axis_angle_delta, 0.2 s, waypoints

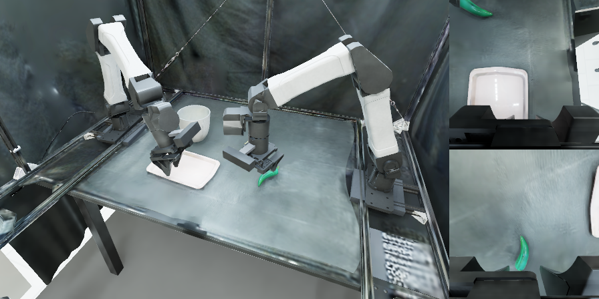R -60 -135 63, 5 -3 -100, 37 93 -1, 61. L -176 138 55, -1 -39 -92, -100 6 -1, 43. Camera -709 -248 599, 75 29 -60, 36 -93 0

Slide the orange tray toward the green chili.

right position: 0.0 0.0 -1.0; rotation: 0.06 0.06 -1.00 4.8; gripper: 6.3
left position: -0.1 0.2 -2.1; rotation: 0.95 -0.07 -0.31 0.2; gripper: 4.5
